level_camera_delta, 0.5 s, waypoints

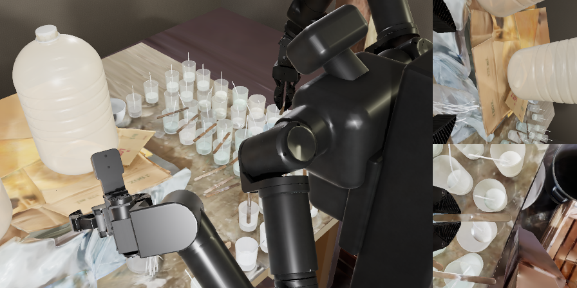R 220 996 1468, -1 100 -3, 93 0 -37, 10. L -228 798 799, -33 57 75, 92 0 40, 105. Camera 1114, 0 62 79, 100 0 0

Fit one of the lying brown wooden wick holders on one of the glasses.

R512512490500500500497
